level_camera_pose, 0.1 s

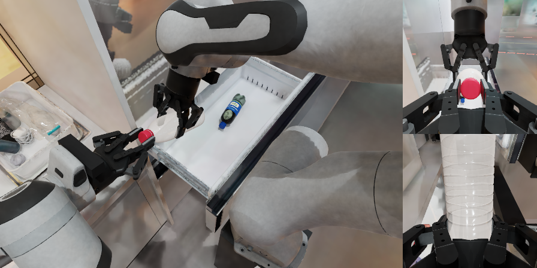R -86 559 382, -31 86 -39, 78 0 -63, 52. L -139 508 314, 59 27 76, 79 1 -62, 29. Camera 1098, -1 84 54, 100 1 0
R478640345469586461578500437052 L465627328559527576579501438029

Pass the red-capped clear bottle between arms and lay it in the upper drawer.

R478640345468586461578500437012 L465627328560526576579501438005
